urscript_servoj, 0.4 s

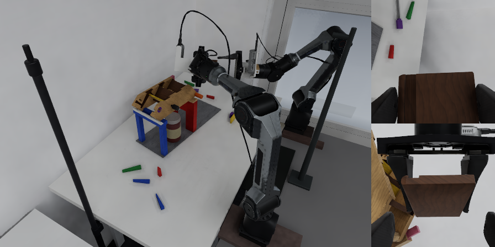R joints 28 72 -28 -13 -50 -52, 313 -89 297, 79 60 14, 19 -45 87, 74. L joints -31 101 -93 -50 41 -30, 383 -54 300, 38 -79 -48, 17 -45 88, 63. Camera -27 787 775, 38 -68 -63, -87 -49 0
servoj([0.4849, 1.2614, -0.4837, -0.2216, -0.8647, -0.9096]) # right
rq_move(39) # right
servoj([-0.5340, 1.7564, -1.6304, -0.8800, 0.7100, -0.5209]) # left
rq_move(72) # left

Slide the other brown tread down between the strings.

servoj([0.4946, 1.2489, -0.4708, -0.2314, -0.8745, -0.9140]) # right
servoj([-0.5340, 1.7571, -1.6304, -0.8800, 0.7061, -0.5209]) # left
rq_move(192) # left
